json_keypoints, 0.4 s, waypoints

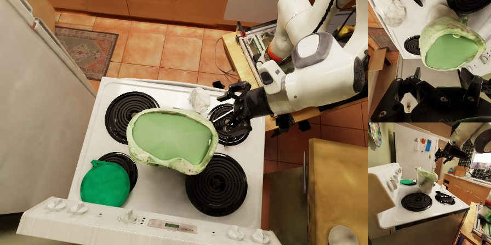R 457 285 315, 66 -23 -72, 39 92 7, 88. Camera 624 474 961, -9 -29 -95, -95 31 0
{"arm": {"points": [378.2, 312.2, 401.5, 436.0, 235.6, 311.5, 478.4, 334.2, 319.3]}}

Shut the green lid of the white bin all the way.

{"done": true}
